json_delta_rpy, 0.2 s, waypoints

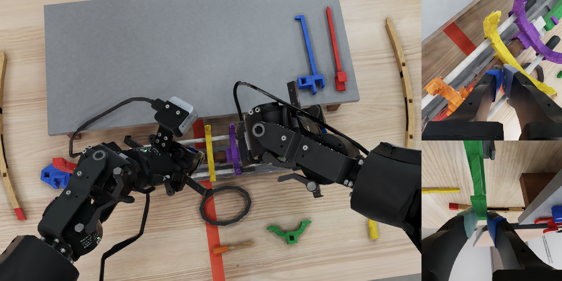R 306 -181 89, 12 -52 -85, 99 8 9, 12. L 308 11 69, 21 -60 -77, -65 -68 35, 0. Camera 130 14 824, 26 -3 -97, -12 -99 0

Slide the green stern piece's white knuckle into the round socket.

{"right": {"position": {"x": 3.0, "y": -1.1, "z": -0.1}, "rotation": {"roll": 0.4, "pitch": -0.2, "yaw": -3.0}, "grip": 0.00}, "left": {"position": {"x": -0.2, "y": 0.3, "z": 0.0}}}
